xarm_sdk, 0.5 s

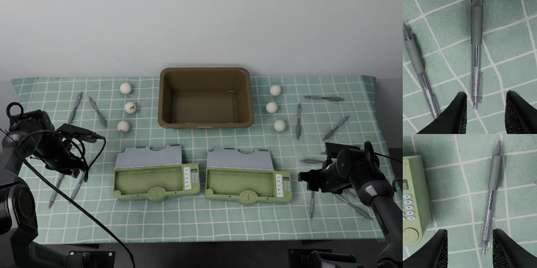R 202 -318 103, 3 1 -100, -15 -99 -2, 32. L 256 365 93, -14 0 -99, -31 -95 5, 26. Camera 4 12 871, 42 -2 -91, -2 -100 1
right.set_servo_cartesian([201.7, -317.8, 103.4, -178.9, -1.7, -8.6])
right.set_gripper_position(270)
left.set_servo_cartesian([256.3, 364.7, 92.6, 177.2, 7.7, -18.3])
left.set_gripper_position(223)

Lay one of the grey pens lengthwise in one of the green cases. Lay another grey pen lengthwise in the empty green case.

right.set_servo_cartesian([189.1, -337.2, 97.1, -179.8, 0.6, -13.4])
right.set_gripper_position(264)
left.set_servo_cartesian([262.4, 372.2, 88.4, 179.1, 8.5, -19.7])
left.set_gripper_position(227)
